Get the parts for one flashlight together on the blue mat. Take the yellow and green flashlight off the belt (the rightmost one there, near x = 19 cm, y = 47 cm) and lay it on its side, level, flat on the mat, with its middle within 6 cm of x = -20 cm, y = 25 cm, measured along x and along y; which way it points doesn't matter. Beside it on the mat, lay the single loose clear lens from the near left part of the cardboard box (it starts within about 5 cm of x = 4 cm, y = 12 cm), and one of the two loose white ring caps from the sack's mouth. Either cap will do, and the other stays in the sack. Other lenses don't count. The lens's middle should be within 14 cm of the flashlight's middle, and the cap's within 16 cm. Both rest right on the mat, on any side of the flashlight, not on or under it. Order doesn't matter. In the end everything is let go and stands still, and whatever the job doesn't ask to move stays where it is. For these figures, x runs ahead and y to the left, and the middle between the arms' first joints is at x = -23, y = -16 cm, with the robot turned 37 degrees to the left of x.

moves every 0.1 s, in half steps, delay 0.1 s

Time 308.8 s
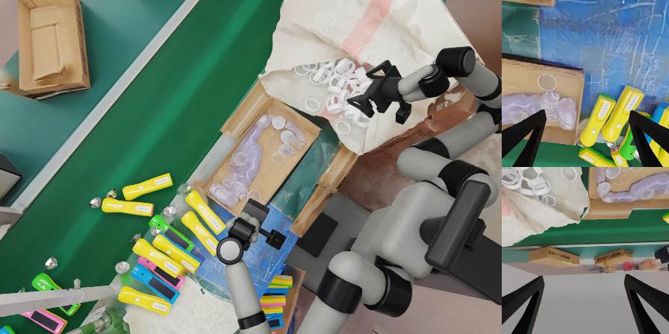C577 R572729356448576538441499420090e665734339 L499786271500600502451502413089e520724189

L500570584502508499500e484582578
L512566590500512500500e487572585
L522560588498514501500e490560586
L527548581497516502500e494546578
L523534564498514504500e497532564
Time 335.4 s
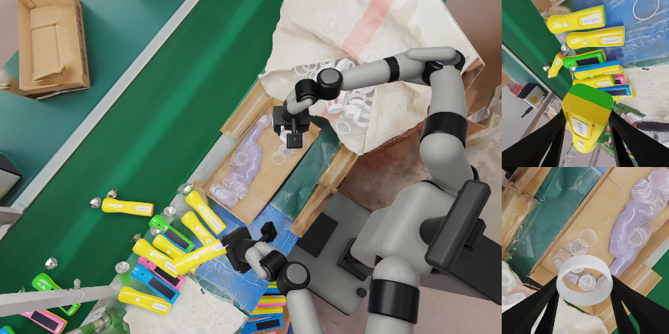C577 R530776338499596473400498497054e622715363 L483760254443581512539539416046e547681177

R499496498498500501504 L499494503
L501494504
R500496500500500500490 L501496502
hold
hold
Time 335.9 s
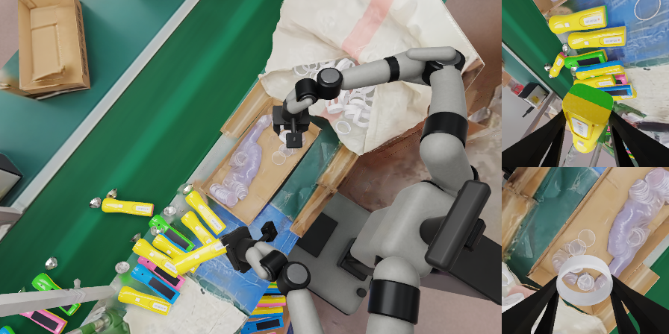C577 R530775338498596473400497497054e622715363 L483760255442581512538540417046e548681177

R501500502500500500504
hold
R500500500500500500490
hold
hold
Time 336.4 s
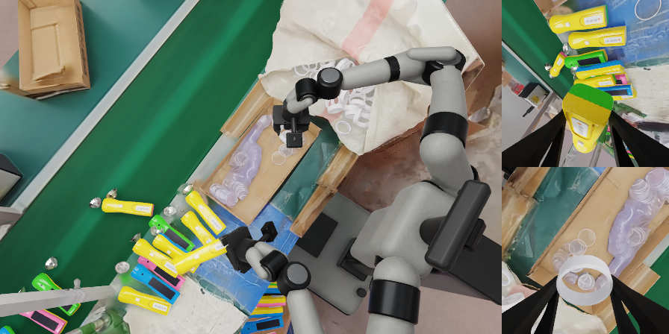C577 R530775339498596473400497498054e622715363 L483760255442581513538540417046e547682177

R500500500500500500504 L501526494500496500490e488508503
L511594476502494499490e463528510
R500500500500500500490 L540676452e437558517
L599732435494504492490e426586522
L640720425493510493490e433598522
